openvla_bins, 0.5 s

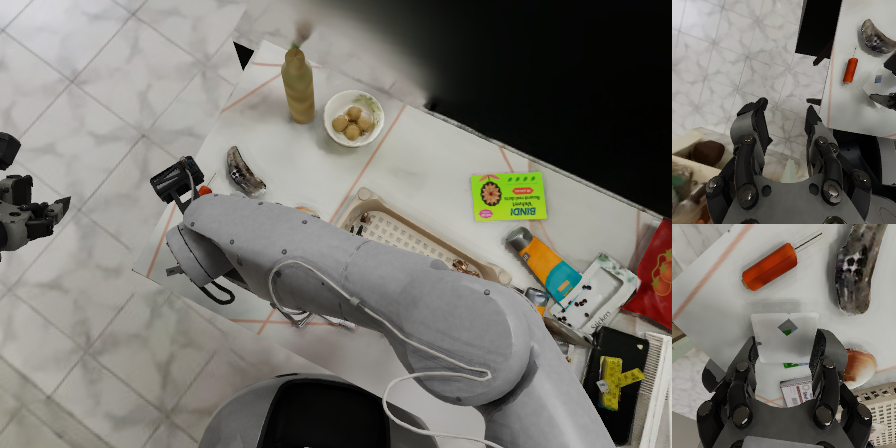R -171 11 875, -16 -2 99, 82 -56 12, 65. L -396 -32 751, 14 -37 92, 97 24 -5, 41. Camera 888, 0 -21 -98

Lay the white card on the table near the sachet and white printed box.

128 128 128 129 128 127 165 128 128 128 128 128 128 87
